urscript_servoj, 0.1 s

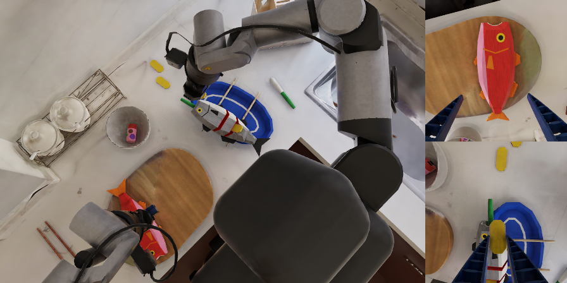R joints -92 -67 92 -97 83 -61 127, 412 -184 301, 8 12 -99, 23 -97 -10, 25. L joints -88 78 -90 -135 -97 -68 23, 264 201 298, 0 0 -100, 19 98 0, 99. Camera 141 30 1240, 15 -15 -98, -70 -71 0
servoj([-1.6082, -1.1680, 1.5995, -1.6903, 1.4511, -1.0708, 2.2248]) # right
rq_move(192) # right
servoj([-1.5276, 1.3657, -1.5639, -2.3575, -1.6912, -1.1781, 0.3963]) # left
rq_move(5) # left

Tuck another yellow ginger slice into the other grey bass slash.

servoj([-1.7362, -1.1204, 1.6883, -1.7755, 1.2772, -1.2814, 2.3063]) # right
rq_move(208) # right
